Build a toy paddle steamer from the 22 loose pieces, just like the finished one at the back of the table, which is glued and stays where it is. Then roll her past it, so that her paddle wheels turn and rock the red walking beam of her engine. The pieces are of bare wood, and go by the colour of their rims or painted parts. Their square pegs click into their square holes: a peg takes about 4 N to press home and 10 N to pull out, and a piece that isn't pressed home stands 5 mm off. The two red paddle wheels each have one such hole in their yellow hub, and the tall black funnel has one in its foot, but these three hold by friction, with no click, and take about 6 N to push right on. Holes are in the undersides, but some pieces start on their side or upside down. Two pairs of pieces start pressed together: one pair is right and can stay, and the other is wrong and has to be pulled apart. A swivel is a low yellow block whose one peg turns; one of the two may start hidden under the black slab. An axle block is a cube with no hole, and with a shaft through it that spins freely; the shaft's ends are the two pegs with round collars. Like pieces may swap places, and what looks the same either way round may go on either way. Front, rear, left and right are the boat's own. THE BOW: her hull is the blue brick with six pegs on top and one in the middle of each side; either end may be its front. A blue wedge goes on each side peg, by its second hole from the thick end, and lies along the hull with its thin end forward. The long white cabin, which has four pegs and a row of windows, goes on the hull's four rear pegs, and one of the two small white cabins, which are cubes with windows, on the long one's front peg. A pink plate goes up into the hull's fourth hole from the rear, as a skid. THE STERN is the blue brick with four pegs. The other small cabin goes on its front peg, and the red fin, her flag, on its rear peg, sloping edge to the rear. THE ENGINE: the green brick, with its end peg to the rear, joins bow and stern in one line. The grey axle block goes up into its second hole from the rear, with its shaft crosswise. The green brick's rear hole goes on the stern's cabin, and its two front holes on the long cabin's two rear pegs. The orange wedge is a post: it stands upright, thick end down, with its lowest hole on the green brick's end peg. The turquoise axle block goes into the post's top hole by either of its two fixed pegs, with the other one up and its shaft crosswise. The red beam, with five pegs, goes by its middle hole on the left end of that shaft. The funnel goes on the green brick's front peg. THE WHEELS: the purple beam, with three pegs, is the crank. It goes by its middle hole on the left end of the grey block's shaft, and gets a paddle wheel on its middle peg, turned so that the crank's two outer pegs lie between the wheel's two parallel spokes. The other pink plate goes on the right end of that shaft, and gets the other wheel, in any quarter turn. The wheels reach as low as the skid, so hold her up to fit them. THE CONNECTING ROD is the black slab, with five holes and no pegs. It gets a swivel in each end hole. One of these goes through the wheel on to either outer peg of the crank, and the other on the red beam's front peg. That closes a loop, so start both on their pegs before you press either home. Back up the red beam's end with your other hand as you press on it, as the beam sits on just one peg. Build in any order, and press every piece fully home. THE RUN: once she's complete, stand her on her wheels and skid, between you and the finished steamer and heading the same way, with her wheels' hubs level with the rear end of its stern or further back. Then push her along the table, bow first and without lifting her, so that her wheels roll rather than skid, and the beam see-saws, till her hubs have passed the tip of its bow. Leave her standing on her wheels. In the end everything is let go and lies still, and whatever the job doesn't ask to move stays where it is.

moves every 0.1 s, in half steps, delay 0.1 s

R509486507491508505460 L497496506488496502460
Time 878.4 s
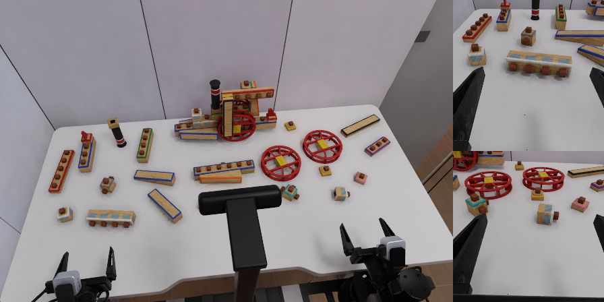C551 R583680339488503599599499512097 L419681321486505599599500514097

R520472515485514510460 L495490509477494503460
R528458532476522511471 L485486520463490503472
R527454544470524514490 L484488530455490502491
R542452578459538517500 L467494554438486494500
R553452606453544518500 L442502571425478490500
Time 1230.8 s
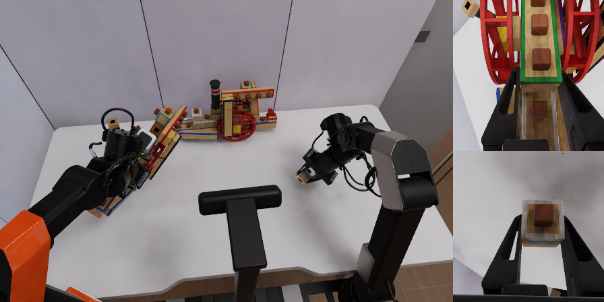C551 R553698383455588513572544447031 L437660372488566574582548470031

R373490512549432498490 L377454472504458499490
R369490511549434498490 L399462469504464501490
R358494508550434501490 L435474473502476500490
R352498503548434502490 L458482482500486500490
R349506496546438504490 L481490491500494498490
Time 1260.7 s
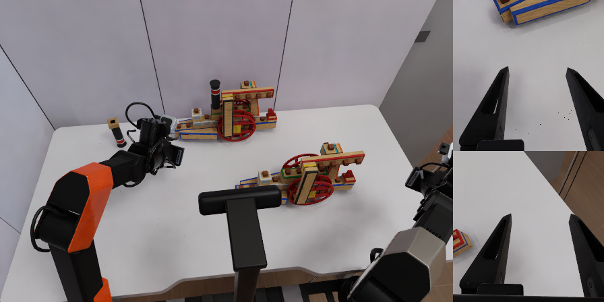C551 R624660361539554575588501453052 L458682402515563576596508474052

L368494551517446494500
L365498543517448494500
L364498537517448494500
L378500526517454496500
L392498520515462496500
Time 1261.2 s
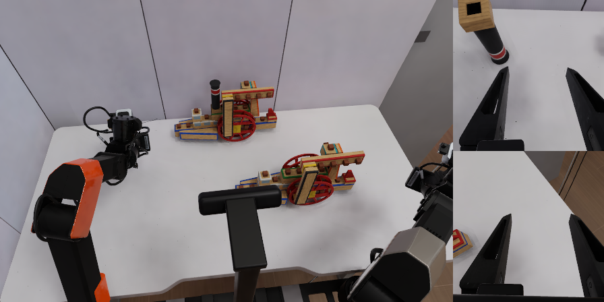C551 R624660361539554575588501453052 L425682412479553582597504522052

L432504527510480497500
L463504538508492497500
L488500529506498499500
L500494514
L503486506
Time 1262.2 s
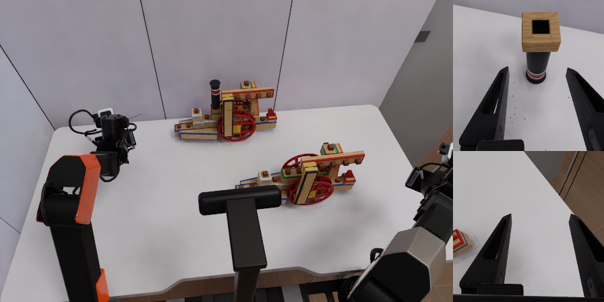C551 R624660361539554575588501453052 L412686417468550580593502536052

L502490502
L500492500
L500496500
hold
hold
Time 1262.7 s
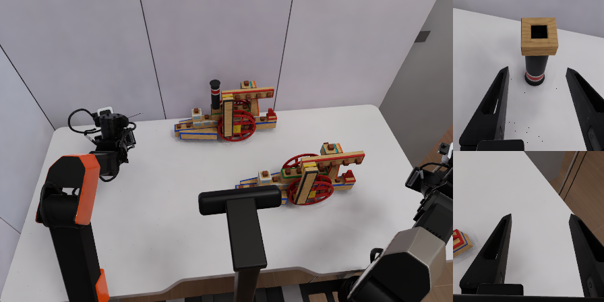C551 R624660361539554575588501453052 L412684418468549581593501536052

hold
L497508510
L491514521
L488518527498498500500
L487526524
L489528525
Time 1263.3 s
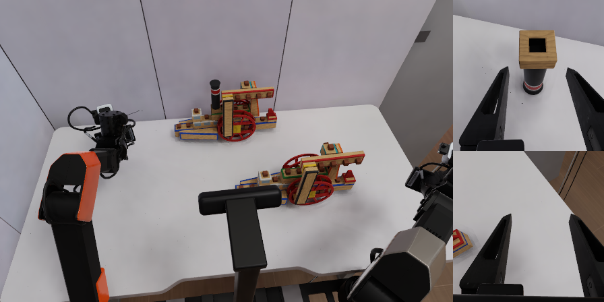C551 R624660361539554575588501453052 L411684421468548582593500536052

L489528525
L489528523
L489528521
L492522513
L495518505
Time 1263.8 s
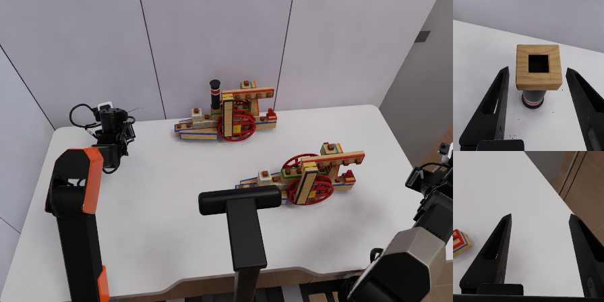C551 R624660361539554575588501453052 L409687426468548582593500536052

L498512500
L498508500
L498508500
L498508500
L498506500
L498504500
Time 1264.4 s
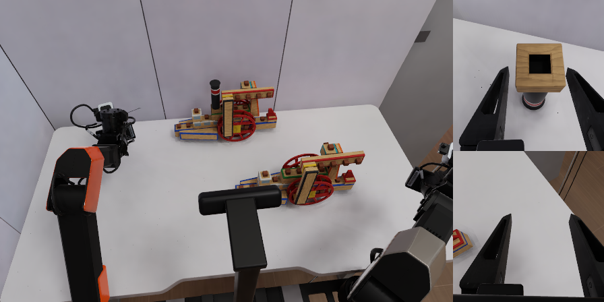C551 R624660361539554575588501453052 L409689427468549581593500536052

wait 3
L498504498
L498508498498500500500
L498506498
L500504498
hold
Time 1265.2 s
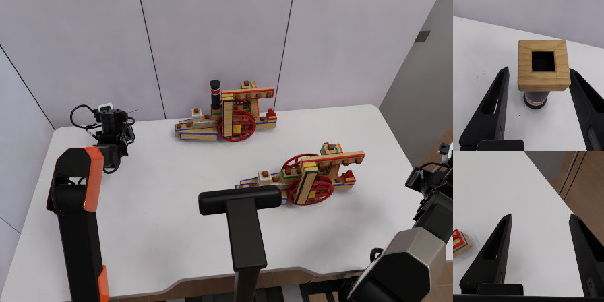C551 R624660361539554575588501453052 L409690427468549581593501536052

hold
L500502500500500500460
L500502500500500500460
L500502500500500500463
L500500500500500500475
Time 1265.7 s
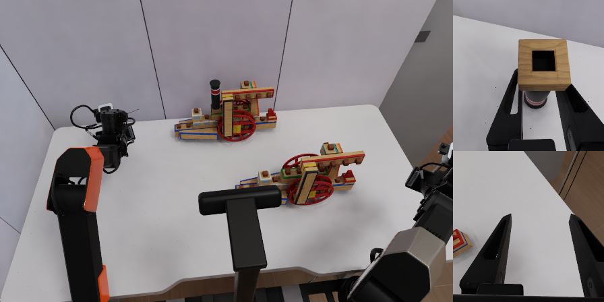C551 R624660361539554575588501453052 L409690427468550581593501536027

L500500500500500500475
L500500500500500500475
L500480500
L500458500502500498490
L500450500
L500442502506498501490
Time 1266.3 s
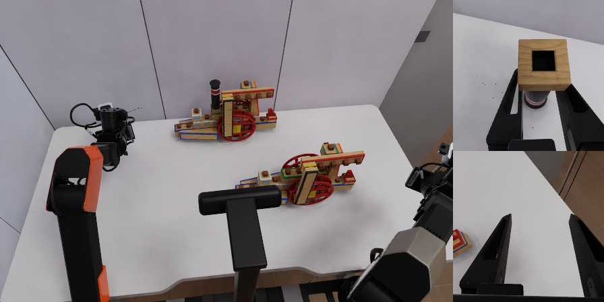C551 R624660361539554575588501453052 L409689426468552580593501536027

L500456502506498501490
L502474502
L500486500
L500488500
L500488500
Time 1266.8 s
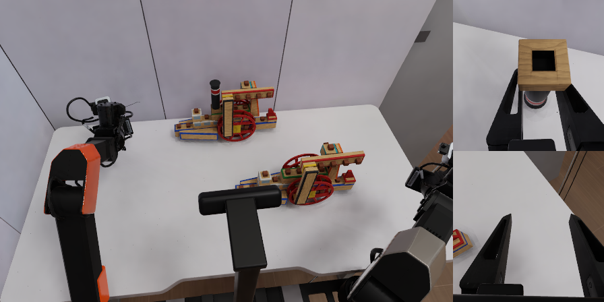C551 R624660361539554575588501453052 L408684426468551580593501537027

L502488500
L502488500
L500490500
L500494500
hold
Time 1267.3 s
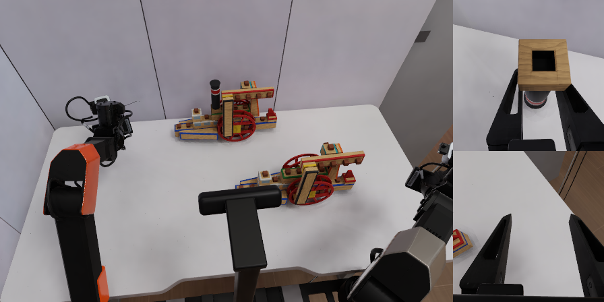C551 R624660361539554575588501453052 L408682426468550581593501537027

hold
hold
R486482518505490495495 L527492493501506494490
R473462535511482489495 L554486489501512490490
R451438554520470486500 L592468478504522486490
R433422564526462483500 L613456468504528482490
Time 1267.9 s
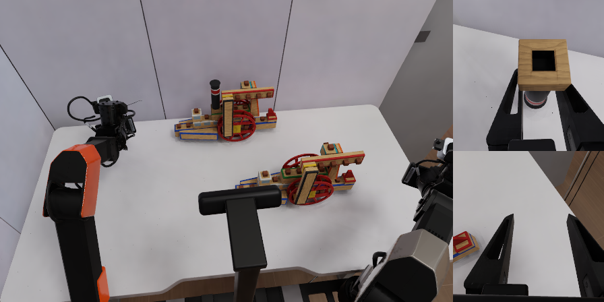C551 R620656365534549580592500461048 L415681425474550582594496533027

R409424567526456487500 L623446456505532478490
R395434565521454493500 L624440448505532476490
R380450555514452500500 L621440437503532476490
R373462548508452503500 L622442433503534476490
R364478535501452504500 L622444431501536474490
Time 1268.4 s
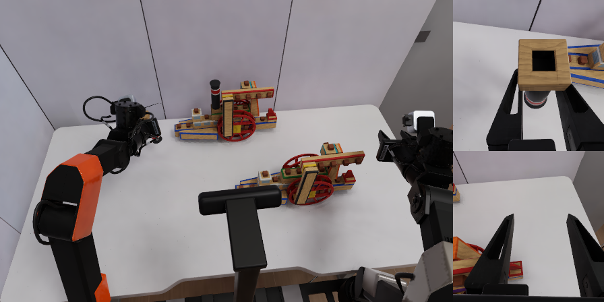C551 R595640379504532595600498497048 L444671414506552585597477507027

R361484526497452504500 L622448431500538472490
R359490514497452504500 L623450435498540471490
R360492508497454504500 L627452440496542471490
R359502502497456504500 L632458449492546469490
R357506499499456504500 L633464455488548468490
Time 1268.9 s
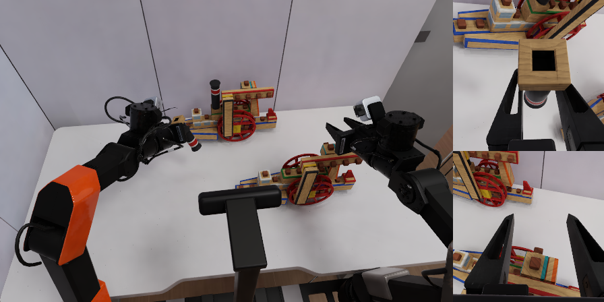C551 R561637382465532588593501536048 L474660399547548574585452477027

R357524497497458504500 L616474461487544474490
R361536500497462504500 L603486465486540480490
R365556499499464504500 L578494472488530484490
R369572499499466504500 L559498478489522489490
R388576493497470504500 L532504488493512495490
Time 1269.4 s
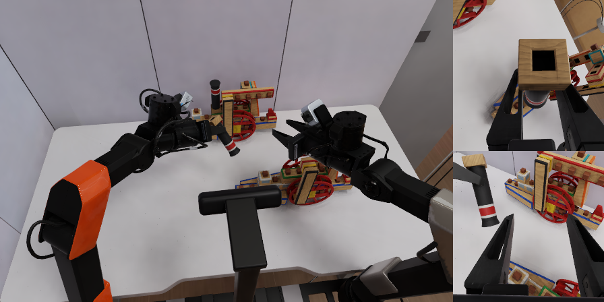C551 R528641381436526573576503565048 L499651389577539550561433458027

R403570489498474502500 L517506496496506497490
R429556487500480502500 L506508499
R447544487500484502500 L504510501
R473528492498492500500 L504508501
R488514496 L504508501
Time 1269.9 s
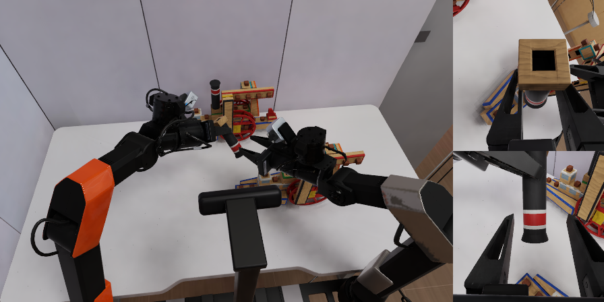C551 R510653378424523560563505578048 L501651388580538546558431456027

R496504499 L504508501
L502506500
L502504500
hold
hold
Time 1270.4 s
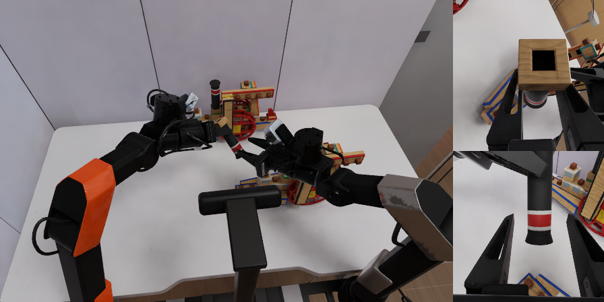C551 R509654378423524560562506578048 L502651388580539546558431457027

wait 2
R489500509502500498500
R481500520
R477504521503500496500
R479508519
R477508519
R475506523
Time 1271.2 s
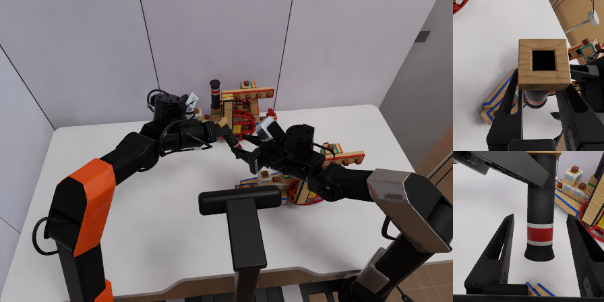C551 R505654381424525560562504578048 L502652388580539546558431457027

R475506521
R477510519
R487506510
R495502505
hold
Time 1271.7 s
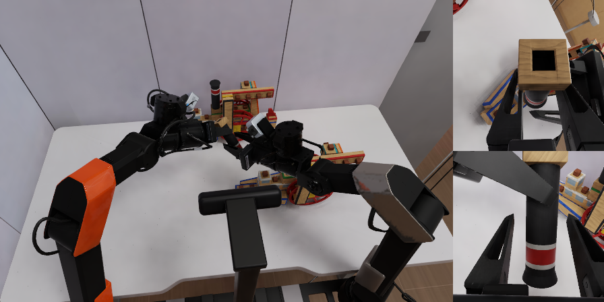C551 R501656385424525559562504578048 L502652388580539546558431457027

hold
hold
R500498502500502500460
R500498502500502500460
R500500500500500500468
R500500500500500500475
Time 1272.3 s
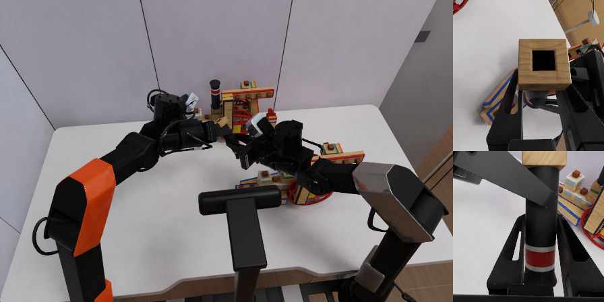C551 R501655385424525560563503578027 L502651388580539546558431457027

R500500500500500500475
R500500500500500500475
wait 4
L500500500500500502519
L500500500500500502519
L500500500500500500515
hold
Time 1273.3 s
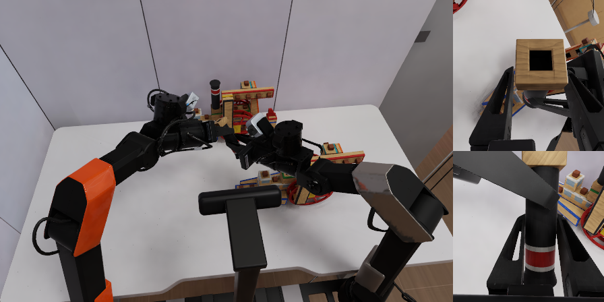C551 R501656385424525560563503578027 L502651388580539545558431457043

hold
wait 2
L474490486
L449480475
L439468470
L443458470506498499500
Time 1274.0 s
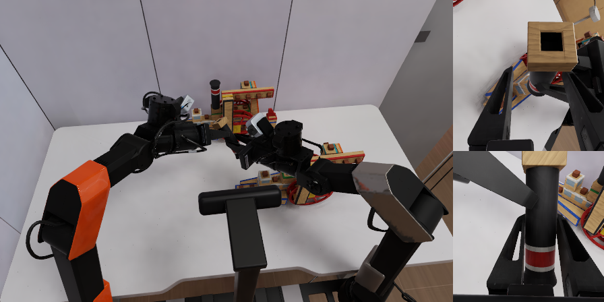C551 R501656385424525560563503578027 L497652385580541544558431458044

L466468479
L485482492
L497492496
L498498498
hold
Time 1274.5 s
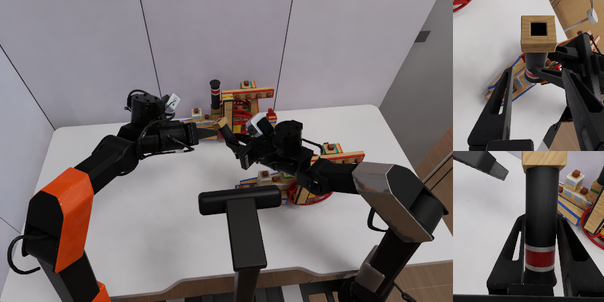C551 R501656385424525560563503578027 L492647382580539546558431456044

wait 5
R497496508483500506490 L502500500500500500508
R492490515468498512490 L504504501500500500508
R497480526451500520490 L504504501
R500480530435502522490 L504504501
R506488533429506521490
R510498532426508523490
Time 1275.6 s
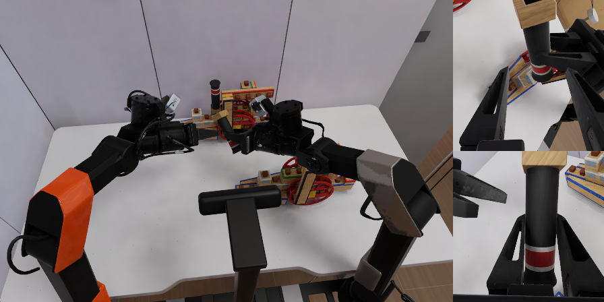C551 R500652388419535546558544568027 L492648382580539545558431457052

R514512528425510520490 L507502509513504508500
R516518528423512518490 L512504518526508516500
R521518525423512518490 L521510527543514524500
R523518525425514518490 L528518534554518531500
R527520524423516518490 L534526537558520538500
